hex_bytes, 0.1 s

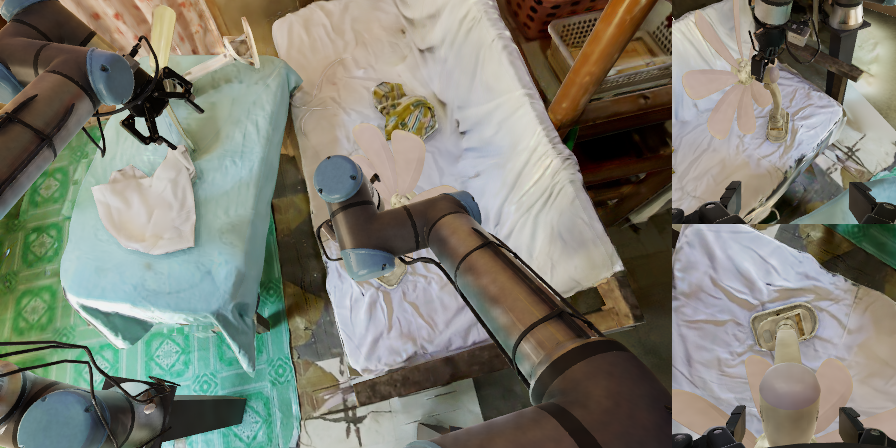R 54 835 358, 26 95 17, -61 3 79, 78. L -330 656 489, 60 76 -25, -51 11 -85, 88. Camera 1026, -5 92 39, 100 5 0

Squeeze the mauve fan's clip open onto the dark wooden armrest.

80380280E80180A80792E800800800800800800000
